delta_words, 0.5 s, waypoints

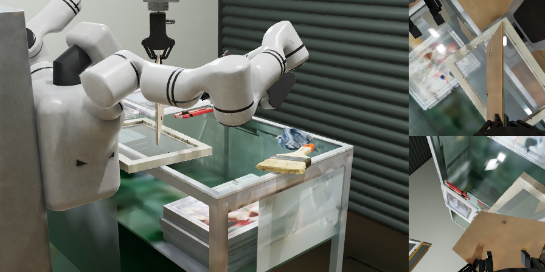R 4 290 1237, -48 40 78, -53 58 -62, 49. L -126 262 1396, -1 100 0, -100 -1 -3, 7. Camera 494, 0 32 95, 100 0 0

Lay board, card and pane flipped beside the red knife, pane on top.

R right 22 down 1 away 3 tipaway 4 ccw 5 tipright 21 open 1 L right 2 up 2 cw 62 close 7
